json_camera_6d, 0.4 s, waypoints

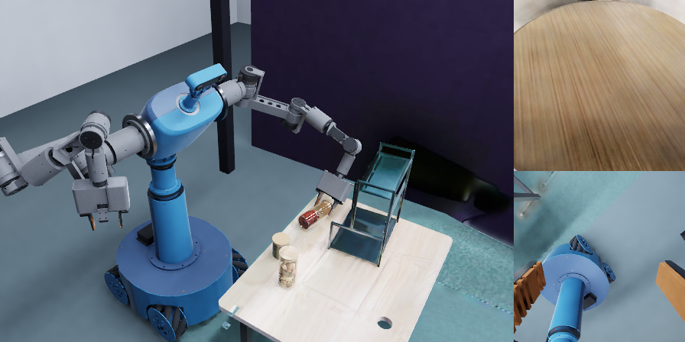R -428 152 1279, -7 80 60, -98 7 -21, 68. L 283 160 1906, -43 89 14, 67 41 -62, 68. Base. Camera 1249, 0 -83 -56
{"right": {"position": [-0.428, 0.152, 1.279], "rotation": [0.208, 0.595, -0.776, -0.976, 0.071, -0.208], "gripper": 0.068}, "left": {"position": [0.283, 0.160, 1.906], "rotation": [0.608, 0.173, 0.775, 0.669, 0.414, -0.617], "gripper": 0.068}, "base": [0.000, 0.000, 0.000]}

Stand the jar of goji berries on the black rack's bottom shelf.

{"right": {"position": [-0.429, 0.152, 1.280], "rotation": [0.208, 0.596, -0.776, -0.976, 0.069, -0.208], "gripper": 0.068}, "left": {"position": [0.281, 0.164, 1.907], "rotation": [0.608, 0.173, 0.775, 0.668, 0.415, -0.618], "gripper": 0.068}, "base": [0.000, 0.000, 0.000]}
